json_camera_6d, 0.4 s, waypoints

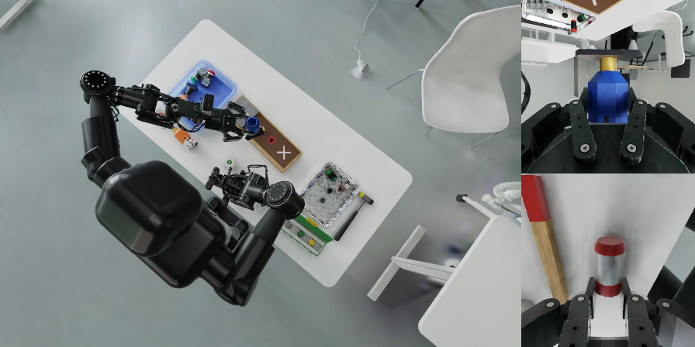R -129 71 1307, -16 10 98, -42 90 -16, 25. L -31 -165 1095, 94 14 32, 8 -98 18, 50. Camera 1316, 0 -18 -98
{"right": {"position": [-0.129, 0.071, 1.307], "rotation": [0.895, 0.434, 0.100, -0.416, 0.895, -0.161], "gripper": 0.025}, "left": {"position": [-0.031, -0.165, 1.095], "rotation": [-0.344, 0.146, 0.928, 0.082, -0.980, 0.184], "gripper": 0.050}}

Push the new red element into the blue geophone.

{"right": {"position": [-0.127, 0.066, 1.276], "rotation": [0.894, 0.436, 0.103, -0.418, 0.894, -0.161], "gripper": 0.000}, "left": {"position": [-0.031, -0.165, 1.095], "rotation": [-0.343, 0.145, 0.928, 0.084, -0.979, 0.185], "gripper": 0.008}}
